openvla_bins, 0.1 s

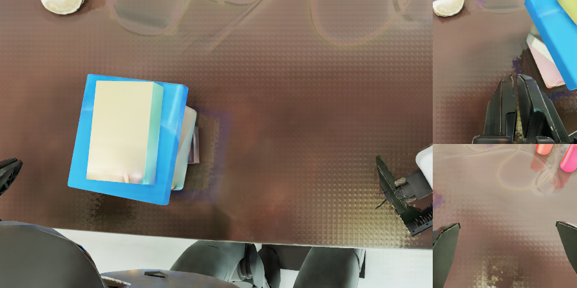R 211 0 511, -19 -65 74, 85 -49 -21, 82. L -281 30 691, 56 -64 53, 83 43 -35, 4. Camera 721, -30 -10 -95

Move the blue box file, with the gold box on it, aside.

126 125 129 126 129 125 255 129 127 128 128 129 130 12
